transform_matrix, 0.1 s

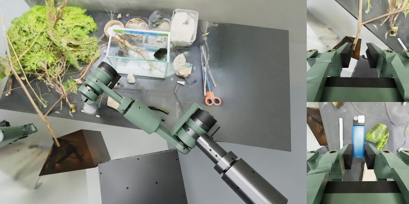R 486 108 45, 12 23 -96, 90 -44 0, 21. L 400 348 145, 16 7 -98, 35 -94 -1, 28. Camera 303 -125 825, 19 -3 -98, -17 -99 0
right matrix: 0.426 0.897 0.119 0.486 0.866 -0.442 0.235 0.108 0.263 0.004 -0.965 0.045; gripper: 0.021
left matrix: 0.924 0.347 0.162 0.400 0.340 -0.938 0.068 0.348 0.175 -0.007 -0.984 0.145; gripper: 0.028

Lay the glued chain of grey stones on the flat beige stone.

right matrix: 0.424 0.898 0.116 0.484 0.868 -0.439 0.233 0.109 0.260 0.002 -0.966 0.034; gripper: 0.000
left gripper: 0.029
